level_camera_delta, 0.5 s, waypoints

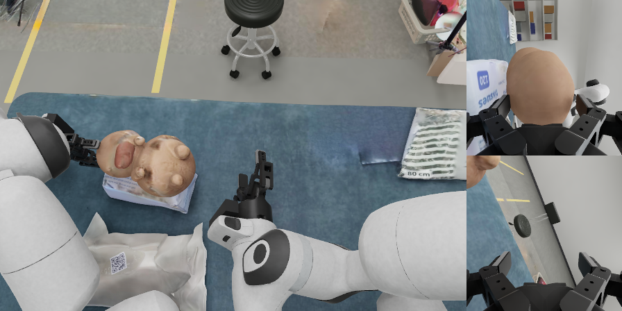R 40 779 360, -1 22 98, 39 -90 20, 85. L -315 856 430, 98 -13 -13, -13 -99 -2, 85. Camera 1009, 0 90 44, 100 0 0

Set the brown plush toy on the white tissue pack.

R499500501500500500500 L462503498500492501501
